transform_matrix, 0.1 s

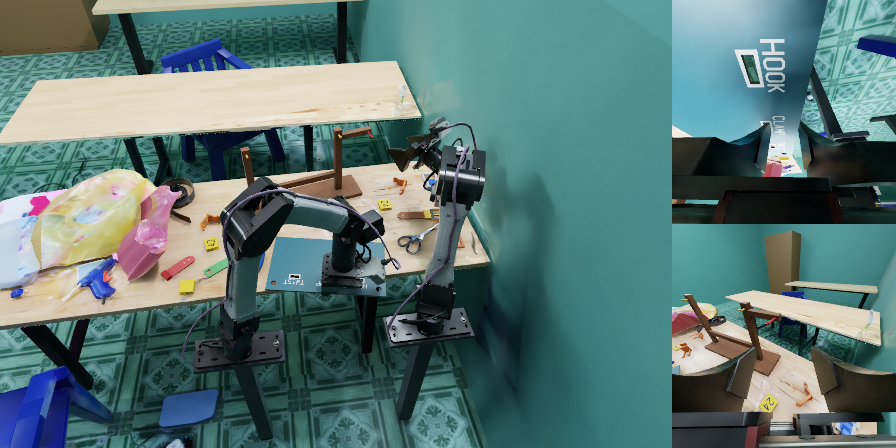R 476 -260 215, 77 59 24, 61 -79 -3, 87. L 141 2 38, -2 4 -100, -98 19 3, 43. Camera -539 74 974, 69 -10 -72, -14 -99 0
right matrix: -0.172 0.612 0.772 0.476 -0.169 -0.790 0.589 -0.260 0.970 -0.029 0.240 0.215; gripper: 0.087
left matrix: -0.194 -0.981 -0.023 0.141 -0.980 0.193 0.044 0.002 -0.039 0.031 -0.999 0.038; gripper: 0.043

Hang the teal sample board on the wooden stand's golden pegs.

right matrix: -0.173 0.611 0.772 0.476 -0.168 -0.791 0.588 -0.260 0.970 -0.028 0.240 0.215
left matrix: -0.196 -0.981 0.000 0.143 -0.981 0.196 0.006 -0.002 -0.006 0.001 -1.000 0.046; gripper: 0.029
